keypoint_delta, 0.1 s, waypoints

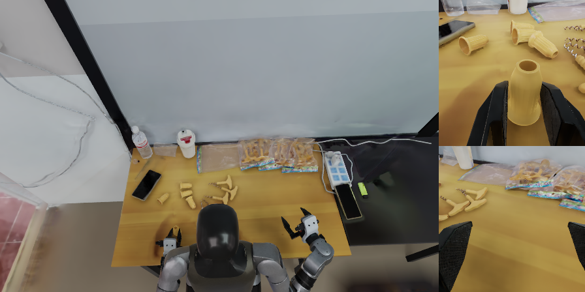R 259 970 340, -40 26 88, 91 2 41, 82. L -210 1094 320, 3 22 98, 100 2 -4, 24. Camera 1152, -2 82 57, 100 2 0

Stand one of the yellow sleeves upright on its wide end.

R500500500 L508507486485497501507499499
